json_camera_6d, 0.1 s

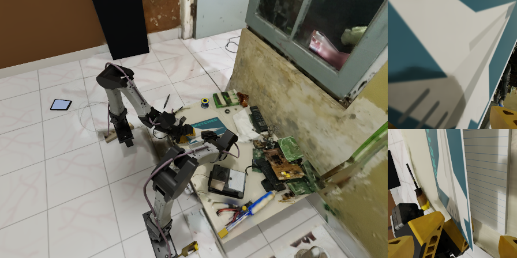R 54 59 1006, -30 -22 93, 11 96 27, 59. L -18 41 1084, 84 33 42, 53 -51 -68, 55. Camera 938, 0 -60 -80
{"right": {"position": [0.054, 0.059, 1.006], "rotation": [0.949, -0.177, 0.260, 0.106, 0.958, 0.265], "gripper": 0.059}, "left": {"position": [-0.018, 0.041, 1.084], "rotation": [0.011, -0.797, 0.604, 0.535, -0.506, -0.677], "gripper": 0.055}}

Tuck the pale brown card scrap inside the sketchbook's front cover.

{"right": {"position": [0.067, 0.068, 0.981], "rotation": [0.974, -0.115, 0.197, 0.089, 0.987, 0.136], "gripper": 0.058}, "left": {"position": [-0.018, 0.041, 1.084], "rotation": [0.009, -0.796, 0.605, 0.534, -0.508, -0.676], "gripper": 0.055}}
